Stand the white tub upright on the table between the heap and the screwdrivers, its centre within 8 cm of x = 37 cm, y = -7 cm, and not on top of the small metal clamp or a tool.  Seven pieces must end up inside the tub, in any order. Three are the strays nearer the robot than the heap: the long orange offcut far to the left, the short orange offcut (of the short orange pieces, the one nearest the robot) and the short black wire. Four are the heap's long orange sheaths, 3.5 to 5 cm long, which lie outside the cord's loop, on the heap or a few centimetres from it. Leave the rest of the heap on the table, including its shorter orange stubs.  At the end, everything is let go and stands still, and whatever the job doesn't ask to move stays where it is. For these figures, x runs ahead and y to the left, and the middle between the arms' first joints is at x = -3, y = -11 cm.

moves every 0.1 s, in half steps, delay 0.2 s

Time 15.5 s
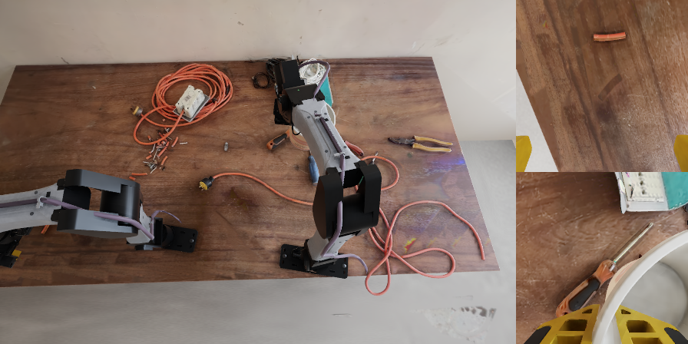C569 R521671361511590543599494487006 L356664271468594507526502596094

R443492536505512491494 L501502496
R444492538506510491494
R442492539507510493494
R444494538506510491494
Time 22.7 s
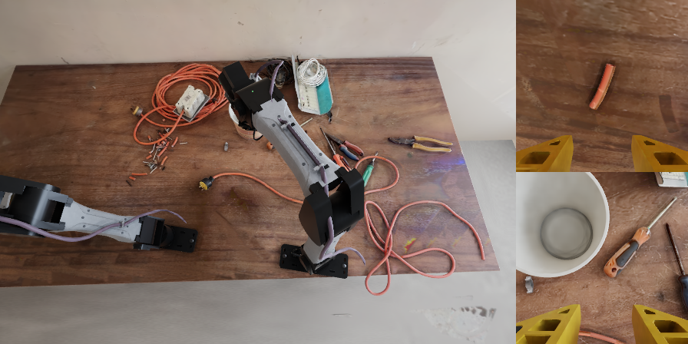C569 R506658346516590542598491483033 L333690280497600504599503510035

R571454453506496509500 L478530514492546499500
R573456451505496507500 L480524514494538501500
R570460449503494508500 L482514513496528501500
R561462455505494507500 L484508513496518503500
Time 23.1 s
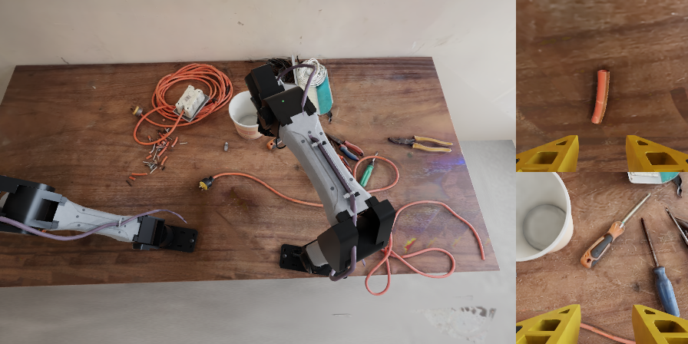C569 R517653339513589543598494483033 L333695280500600501599500489030

R548468461505494507500 L486506515498514502500
R536474465503494506500 L486504515498510502500
R533478470503494506500 L487504517500510500500
R528480475503496506500 L487504517500508500500
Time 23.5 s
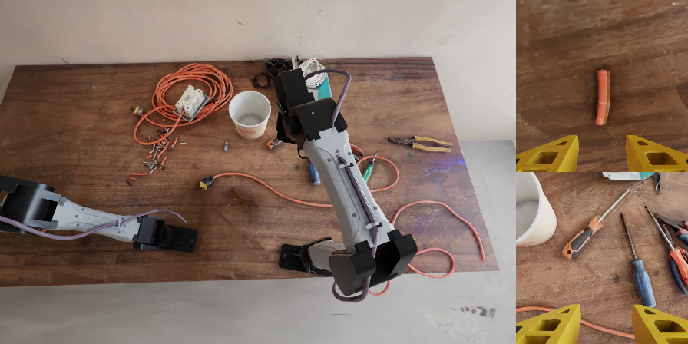C569 R526649334511589544599496484033 L332696279500600500599500485030

R524480475503496506500 L490504512500506500500
R520480478505496503500 L495502507
R519480480505498503500 L496500503
R519480480505498503500
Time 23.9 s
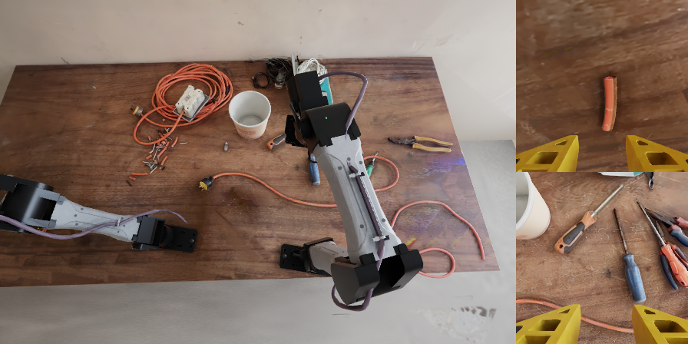C569 R530648331510590543599496485033 L331696281500600500598500482030

R519482480505500505500
R519482480505498505500
R513482483505498505500
R508484486505498503500
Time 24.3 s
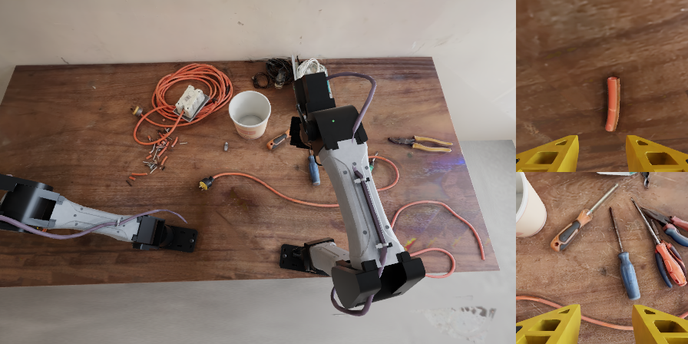C569 R532647330510590543599497485033 L331696281499600500598501481030

R504486489
R504486489505500503500
R504486489505500503500
R504486489505500503500
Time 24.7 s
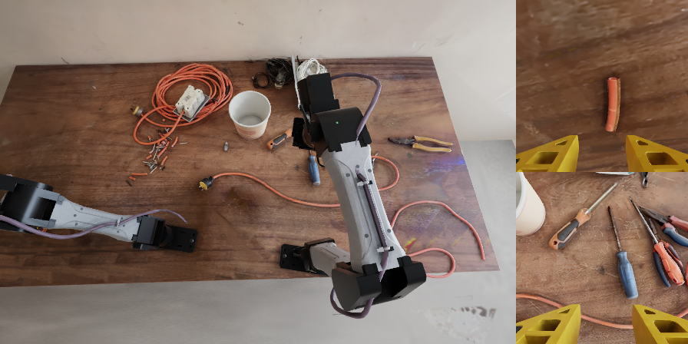C569 R533647330509590543599497486033 L330696281499600500598501481030

R505488491
R503494495
hold
hold
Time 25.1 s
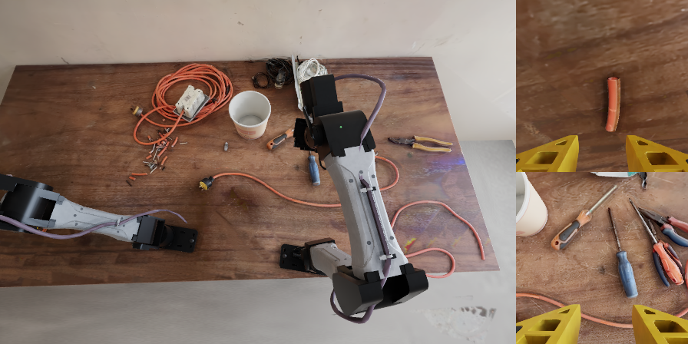C569 R533645328508589545599498486033 L331696281499600500598501481030

hold
L507512503
L513526506
L521538506500500500500
L529544505
L527532501
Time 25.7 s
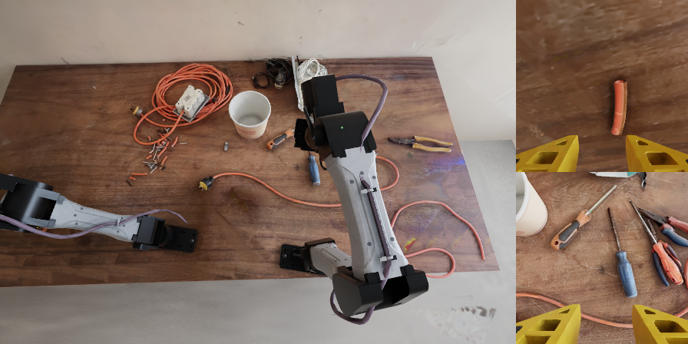C569 R533645328508589545599498486033 L330699282497600500598502480030

L518524499
L516522497
L516524497
L518522497
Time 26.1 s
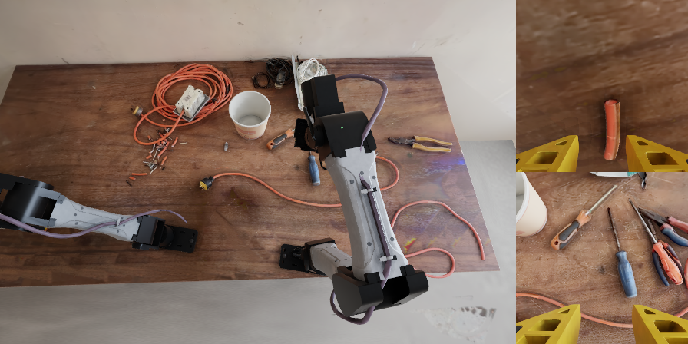C569 R533645328508589545599498486033 L331703283497600500598503480030

L518524497
L516526497
L518526497
L520524497499496494500
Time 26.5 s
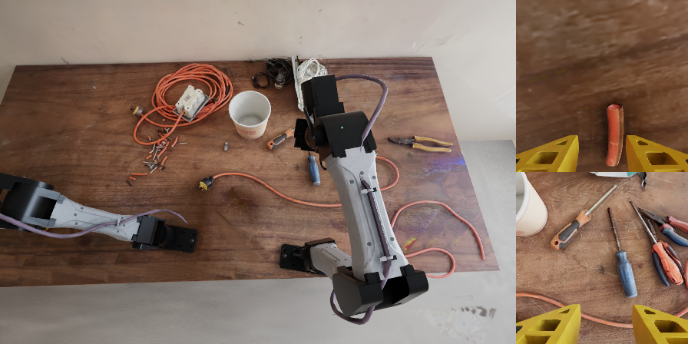C569 R533645328508589545599498486033 L331704283496600500598504480030

L520522497
L518520497
L518518497
L518516497
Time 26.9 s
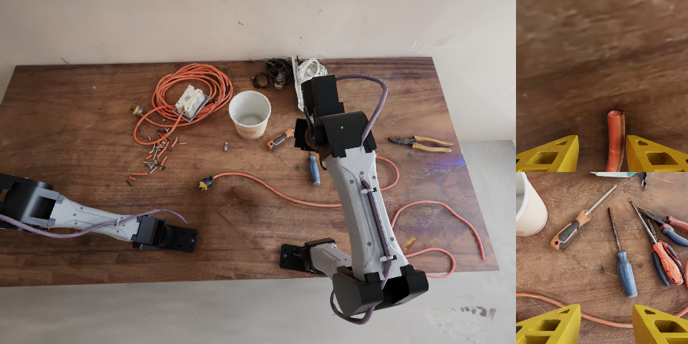C569 R533645328508589545599498486033 L331706283496600500598503480030

L518514497
L518514497
L518514497
L514510498
L508506499
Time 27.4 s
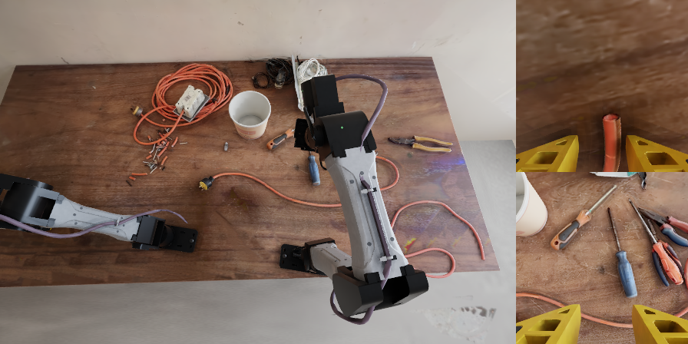C569 R533645328508589545599498486033 L332707283498600500598502480030

L508506499
L508506499500500498481
L508506499500500498481
L510506498499500496491
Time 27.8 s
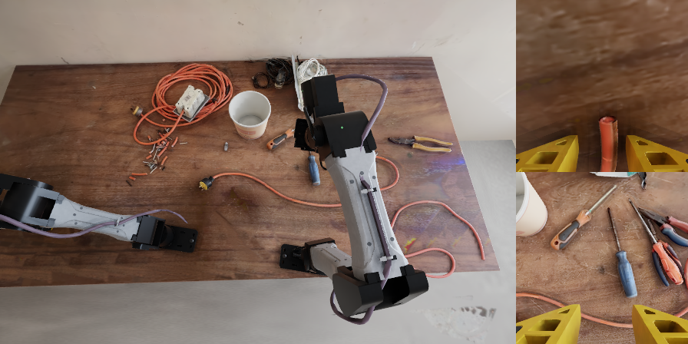C569 R533645328508589545599498486033 L332707283497600500598503481020

L510506498
L510506498
L510506498
L510506498500500498488
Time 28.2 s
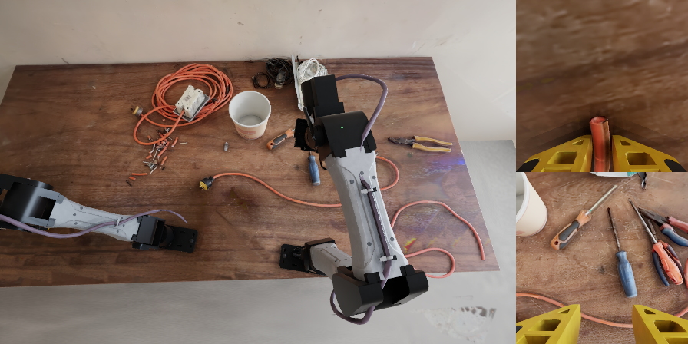C569 R533645328508589545599498486033 L332707283497600500598503481012

L510506498500500498488
L510506498499500496492
L510506498499500496492
L510506498499500496492
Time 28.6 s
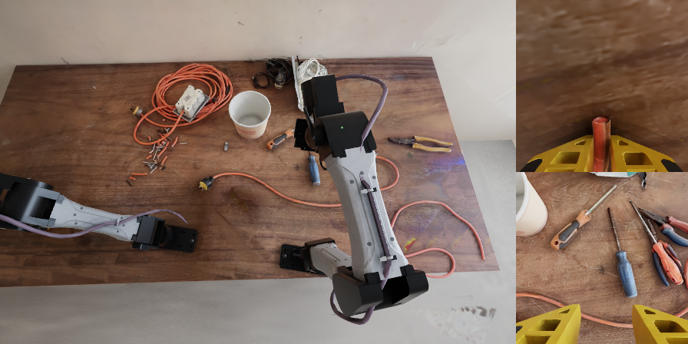C569 R533645328508589545599498486033 L332707283497600500598503481009

L508502499500500498492
L506496499
L502486500500500502492
L498476500501500506492
L500454500500500502492
L504432499499500496492
L492432501
L466442504502500514492
L474458503502500514492
L480462502502500512492
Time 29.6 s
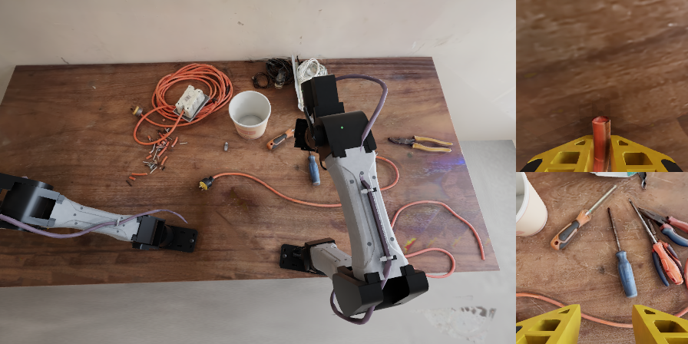C569 R533645328508589545599498486033 L335703282503600499598497481009

L480464502502500512492
L480464502502500512492
L482466501502500512492
L488474500501500508492
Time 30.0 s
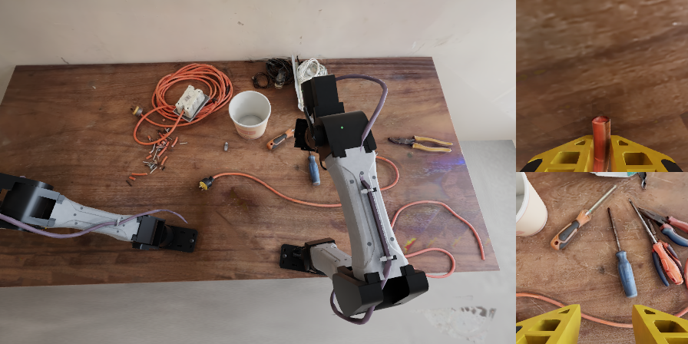C569 R533645328508589545599498486033 L334702282502600499598498481009

L494486501
hold
hold
hold
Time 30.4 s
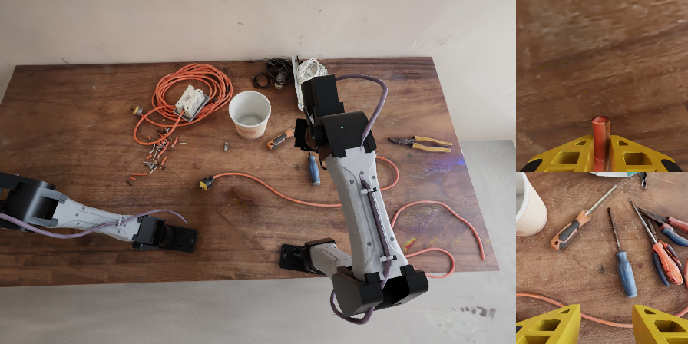C569 R533645328508589545599498486033 L332698283498600500598502481009

L516478509
L534456518
L548428532503496504492
L558416539505494503492
L566432539506490499492
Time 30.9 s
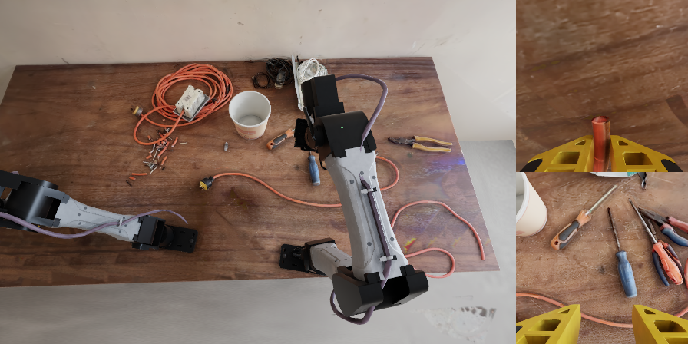C569 R533645328508589545599498486033 L336691285498600500598502481009

L566452539506490497492
L570470540505490495492
L576476541507490493492
L581484543507488493492
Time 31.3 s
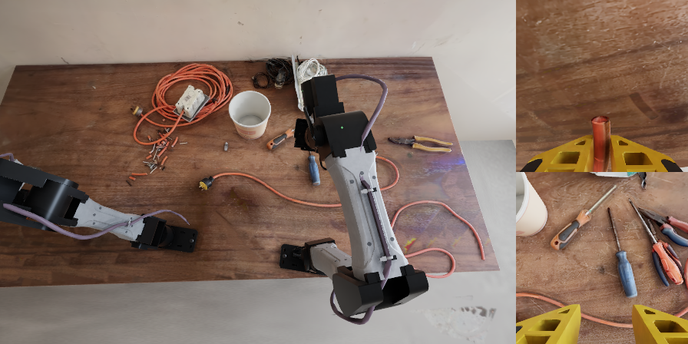C569 R533645328508589545599498486033 L345678290494600501598506483009

L581490545507488493492
L583502546507488493492
L585510546506486491492
L587514545505486491492
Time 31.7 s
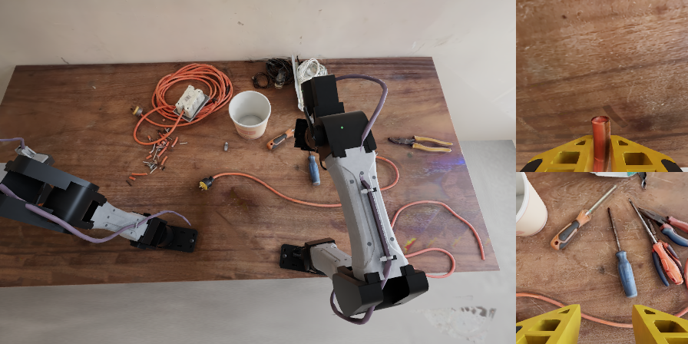C569 R533645328508589545599498486033 L357673297494600504599507486009

L587514545505486491492
L587514544505484491492
L587514542505484491492
L586514540505484491492
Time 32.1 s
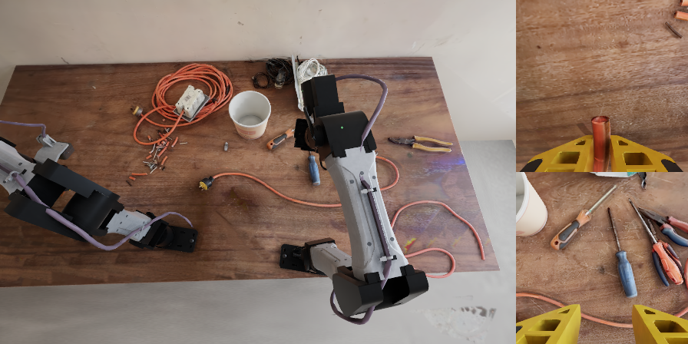C569 R533645328508589545599498486033 L370672305494600506599507489009

L586514540502484489492
L584516540502482489492
L584516538502482489492
L584516536503482491492
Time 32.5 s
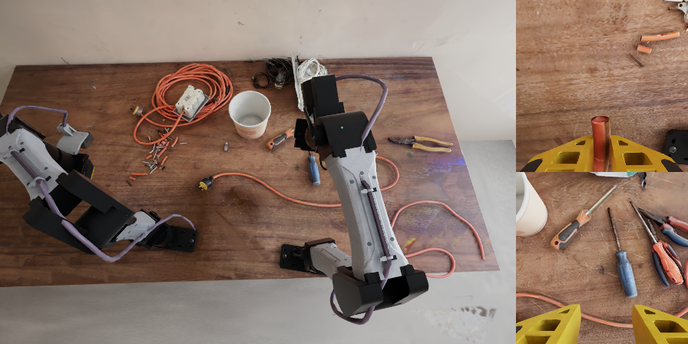C569 R533645328508589545599498486033 L382671313493599509599507492009

L584516536501482492492
L582516536501480492492
L580518537499480492492
L575516535499478494492
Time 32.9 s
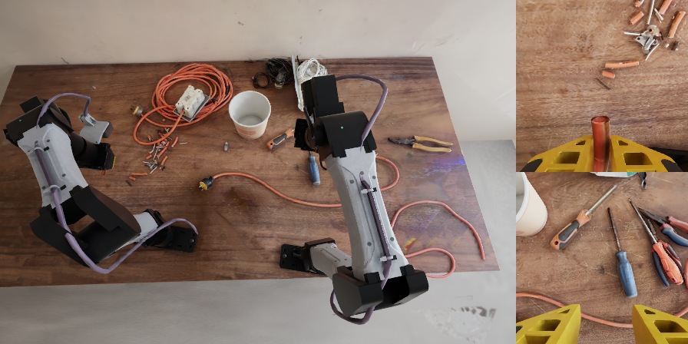C569 R533645328508589545599498486033 L396670320494599512600506495009

L573516536499478496492
L571516534497478496492
L569516533498478498492
L567516535498478500492
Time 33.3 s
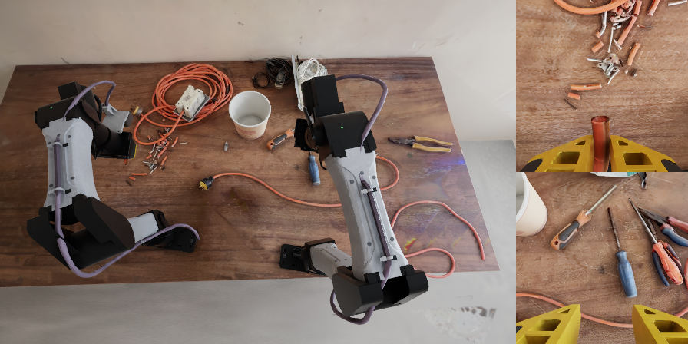C569 R533645328508589545599498486033 L410670328497599515600503499009

L566514539498478500492
L564514541498478500492
L561508548500480502492
L562506550501480504492
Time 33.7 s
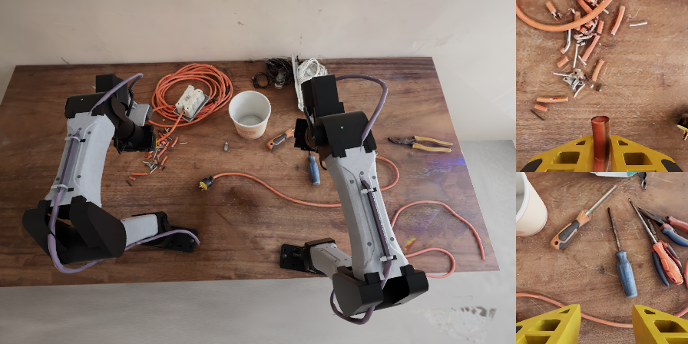C569 R533645328508589545599498486033 L423670333498599515600502504009

L564506550501480504492
L564508550501480504492
L564506550503480504492
L564506552503480504492
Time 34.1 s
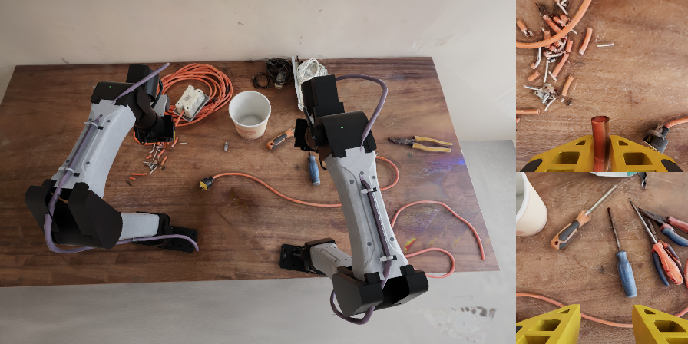C569 R533645328508589545599498486033 L435670340497599516600502508009

L564508552503482504492
L564510554503482506492
L566512551503484506492
L566510551503484506492
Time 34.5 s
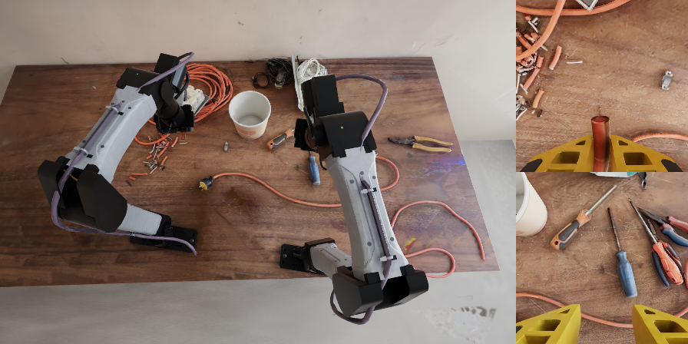C569 R533645328508589545599498486033 L447669348497598518599501513009

L566510551503484506492
L566512551501484506492
L565514547501484506492
L565516547501484508492
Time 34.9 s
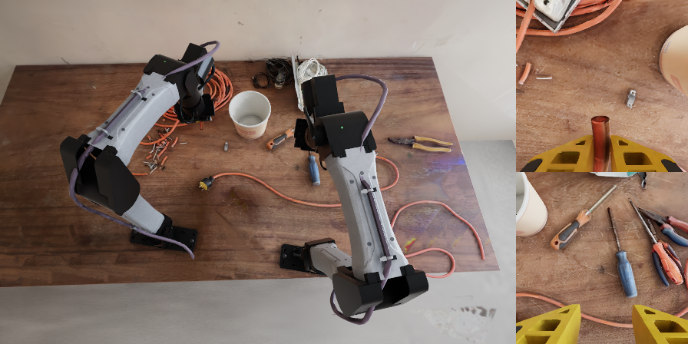C569 R533645328508589545599498486033 L460667356496598520598500518009

L565516547501486508492
L565518547501486508492
L565520547501486508492
L568520549501486508492
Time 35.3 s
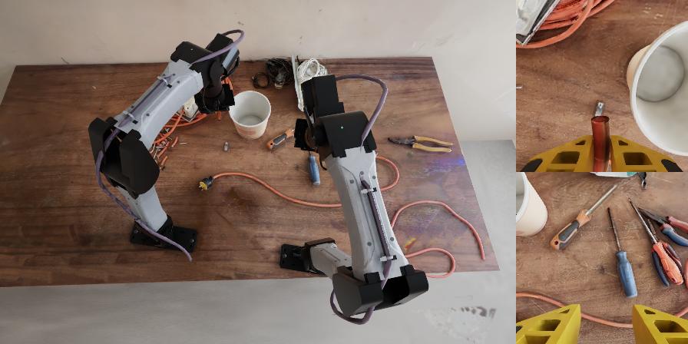C569 R533645328508589545599498486033 L473666363495598522598500522009

L568522549503486508492
L566534549503490508492
L563544548501492508492
L549570538499494508492
